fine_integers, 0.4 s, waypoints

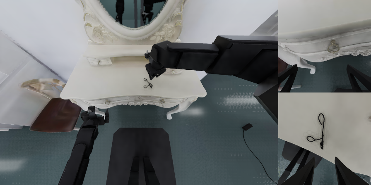R 532 -64 102, 2 1 -100, 49 -87 0, 40. L 363 285 -40, 84 13 -52, 5 -99 -16, 99. Base. Camera 216 23 466, 49 0 -87, 1 -100 0
53201,-6437,10219,-30344,-7922,-311,3985,36266,28518,-3959,-26050,561,-14399,9882,0,0,0

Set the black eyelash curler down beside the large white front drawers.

51620,-6051,5296,-30270,-8120,164,4036,36274,28511,-3973,-26041,581,-14405,9881,0,0,0
